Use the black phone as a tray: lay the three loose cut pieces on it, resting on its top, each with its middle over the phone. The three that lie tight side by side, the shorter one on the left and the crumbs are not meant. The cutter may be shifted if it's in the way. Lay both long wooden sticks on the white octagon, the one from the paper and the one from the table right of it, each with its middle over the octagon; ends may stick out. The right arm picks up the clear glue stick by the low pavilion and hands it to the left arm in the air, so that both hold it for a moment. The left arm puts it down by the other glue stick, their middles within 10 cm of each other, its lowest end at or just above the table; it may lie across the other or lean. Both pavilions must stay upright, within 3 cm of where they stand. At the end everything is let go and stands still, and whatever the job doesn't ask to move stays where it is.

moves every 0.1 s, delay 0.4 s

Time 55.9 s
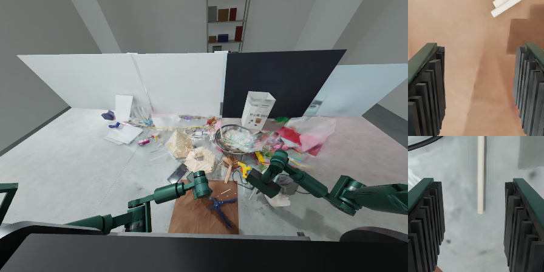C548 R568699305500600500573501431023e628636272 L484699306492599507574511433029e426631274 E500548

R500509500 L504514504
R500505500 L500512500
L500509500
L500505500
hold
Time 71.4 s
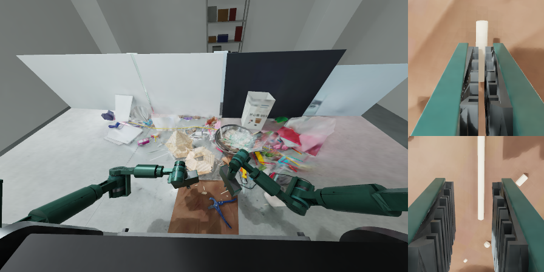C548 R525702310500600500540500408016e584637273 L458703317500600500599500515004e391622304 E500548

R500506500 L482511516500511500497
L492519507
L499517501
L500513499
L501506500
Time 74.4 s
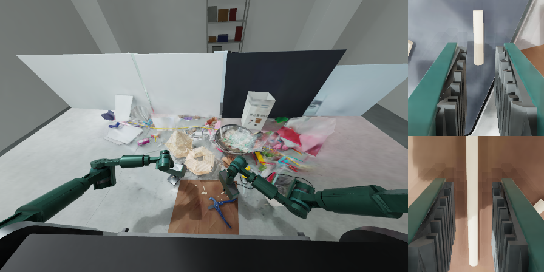C548 R525713308500600500540500409016e584638272 L440707332500600500596500472013e375617308 E500548

L500497500
R500501500 L500496501
R500502500 L500496501
R500502500 L500496500
R500500500 L500500500
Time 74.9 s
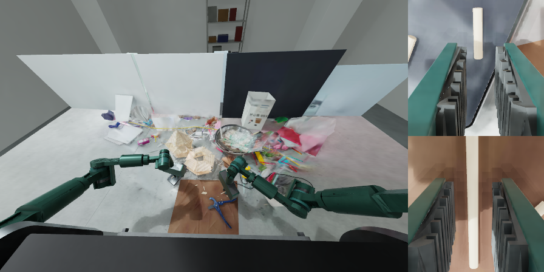C548 R525713309500600500540500408016e584638272 L440705332500600500596500472013e375616309 E500548

R500500500 L500500500
hold
hold
R500500501500500500484
R500501500500500500484
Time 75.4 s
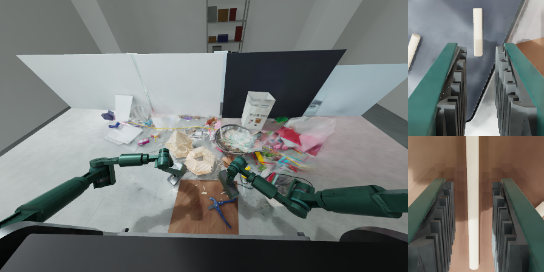C548 R525713309500600500540500408016e584638272 L440704332500600500596500472013e375616309 E500548

R500501499500500500492
hold
hold
hold
R500492501 L506500494500498500500
R500483501 L513499488500496500500
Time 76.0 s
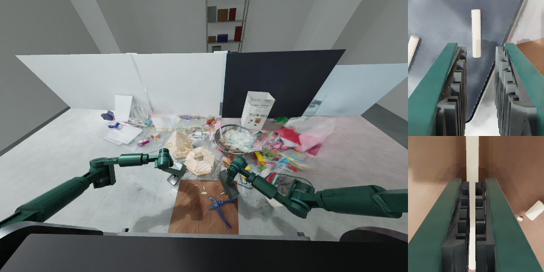C548 R525713308500600499540499408004e584638272 L440704332500600500596500472013e375616309 E500548

R508470503 L527497475500493500500
R515462506500499500497 L537497466500489500500
R532475513500496500497 L543497463500488500506
R548490519500494500497 L547496462500488500506
R557498522500495499497 L553496474500486499500
R556500522500495499497e541501504 L557498488500484499500e556508484
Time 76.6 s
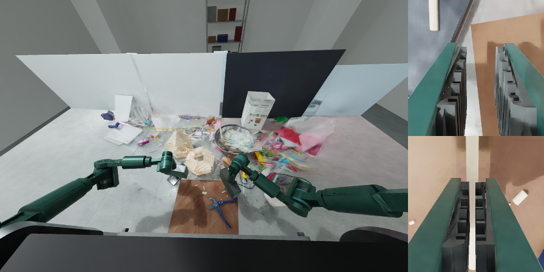C548 R528702309500600500541500409004e589638274 L450702323500600501599500484013e383619307 E500548

R557501522500495499497e541499502 L557499500500484500500e560501485
R557501521500495500497 L555499507499485500500
R557500522500494500497 L541504509500489500500
R556500521500495500497 L527511506500494499500
R557501522500495500497 L513515503500497500500
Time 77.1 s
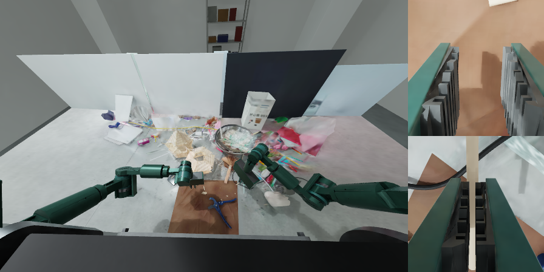C548 R556699321500600500550500414004e609637278 L477701312500600500599500513018e406623301 E500548

R557501522500495499497e535489501 L504516500
R555500521500495499497e531489500 L501513499
R555500520500495500497 L500510499
R544508517500496500497 L500505499
R532517512500497500497
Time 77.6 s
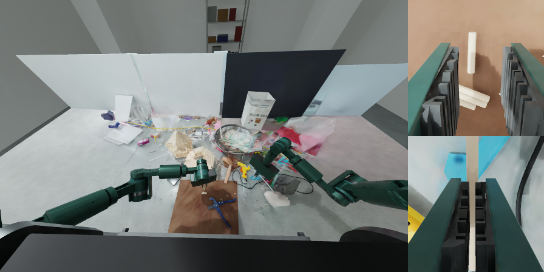C548 R586699332500600501560501420004e630632280 L489707316500600500597500525018e423620297 E500548

R516524505 Le498496506
R504527500 Le498495507
R500520499
R499514499
R499507500
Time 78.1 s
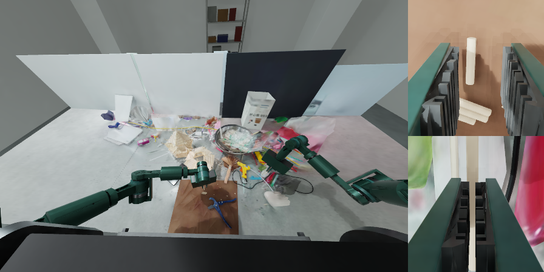C548 R606705340500600501565501424004e641628280 L489709315500600500597500524018e424621296 E500548

R500502499
hold
hold
hold
hold
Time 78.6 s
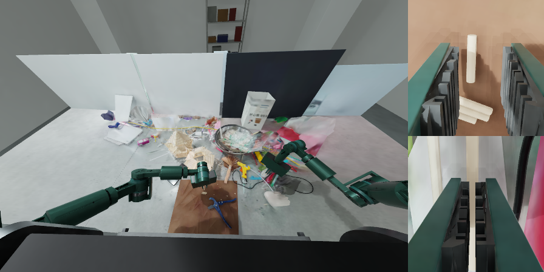C548 R606712340500600501565501424004e639629279 L489709315500600500597500524018e423620297 E500548

R500500500499500500514 L500502500
R500500500499500500509 L499504500500501499500
L498504500500502499500
L498504500500502500500
L499503500
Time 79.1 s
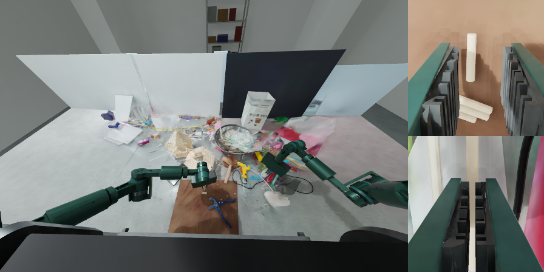C548 R606712340500600501565501424006e639629279 L489709315500600500597500524018e423620297 E500548

L499503499
L499504499e500497504
L500505500e500496504
L499504501
L500502500
